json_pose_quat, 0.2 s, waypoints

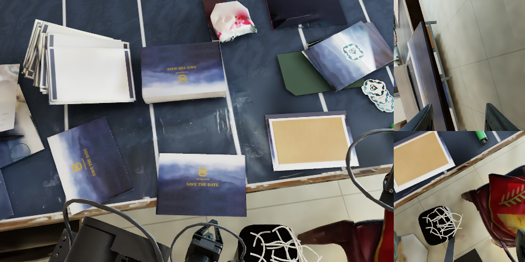R 276 -281 305, 47 0 -89, -1 -100 -1, 98. L 149 16 1, 87 -1 -50, -50 2 -87, 45. Camera 1 9 915, 38 13 -92, 34 -94 1
{"right": {"position": [0.276, -0.281, 0.305], "rotation": [0.001, -0.971, 0.007, -0.240], "gripper": 0.098}, "left": {"position": [0.149, 0.016, 0.001], "rotation": [0.354, -0.606, 0.618, -0.353], "gripper": 0.045}}

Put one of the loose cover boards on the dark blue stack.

{"right": {"position": [0.300, -0.253, 0.280], "rotation": [0.089, -0.972, 0.007, -0.219], "gripper": 0.087}, "left": {"position": [0.175, 0.013, 0.003], "rotation": [0.347, -0.606, 0.621, -0.355], "gripper": 0.043}}
